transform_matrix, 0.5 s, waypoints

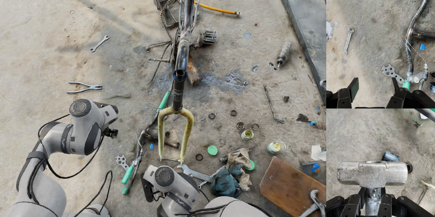R 214 -9 115, -3 -1 -100, 90 44 -3, 28. L 379 291 262, 1 0 -100, -4 -100 0, 61. Camera 163 -11 1253, 37 6 -93, 16 -99 0
right matrix: -0.438 0.898 -0.030 0.214 0.899 0.438 -0.005 -0.009 0.009 -0.029 -1.000 0.115; gripper: 0.028
left matrix: 0.999 -0.040 0.009 0.379 -0.040 -0.999 0.003 0.291 0.009 -0.004 -1.000 0.262; gripper: 0.061

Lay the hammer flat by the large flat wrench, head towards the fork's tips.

right matrix: 0.019 1.000 -0.009 0.234 1.000 -0.019 -0.007 -0.035 -0.008 -0.009 -1.000 0.116; gripper: 0.000
